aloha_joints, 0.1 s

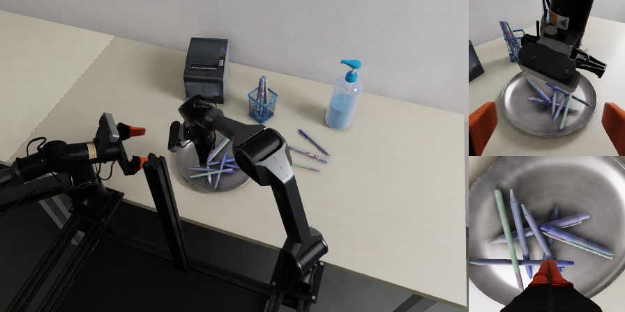R joints 51 120 -93 -10 66 -42, 240 49 94, 20 -2 -98, 93 32 18, 0. L joints -45 6 -6 0 23 0, 127 177 193, 68 -66 -31, -70 -71 -3, 99. Camera -398 -278 1019, 56 21 -80, 36 -93 0
[-0.781, 0.099, -0.103, -0.001, 0.407, 0.001, 0.99, 0.890, 2.097, -1.618, -0.176, 1.155, -0.734, 0.00]

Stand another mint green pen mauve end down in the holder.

[-0.781, 0.099, -0.104, -0.001, 0.407, 0.001, 1.00, 0.890, 2.094, -1.614, -0.172, 1.152, -0.741, 0.00]
